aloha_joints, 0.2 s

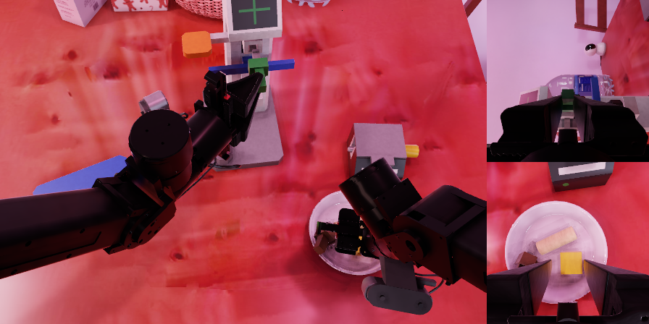R joints 33 80 44 -39 12 -138, 242 -182 52, 32 -2 -95, -14 -99 -3, 40. L joints -40 100 49 52 -3 -90, 394 -11 218, 80 -60 0, 0 0 -100, 14. Camera 0 0 711, 48 1 -88, 2 -100 0
[-0.703, 1.749, 0.851, 0.899, -0.058, -1.570, 0.16, 0.581, 1.389, 0.761, -0.675, 0.206, -2.414, 0.46]

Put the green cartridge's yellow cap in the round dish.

[-0.703, 1.749, 0.851, 0.899, -0.058, -1.570, 0.00, 0.678, 1.387, 0.870, -0.822, 0.214, -2.376, 0.47]
